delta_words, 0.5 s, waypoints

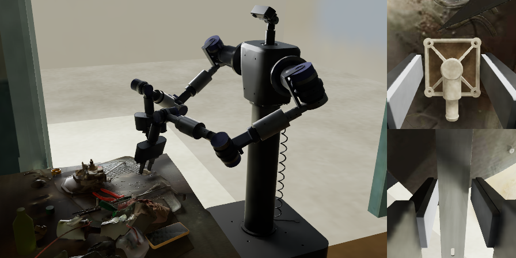R -211 784 1931, 2 98 21, -98 -2 22, 25. L -230 840 1737, -25 94 23, 68 0 73, 43. Camera 879, 0 34 94, 100 0 0

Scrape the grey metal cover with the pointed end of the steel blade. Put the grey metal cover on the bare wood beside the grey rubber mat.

R left 3 up 31 away 5 tipaway 5 ccw 11 tipright 1 close 25 L right 25 up 16 near 2 cw 14 close 43
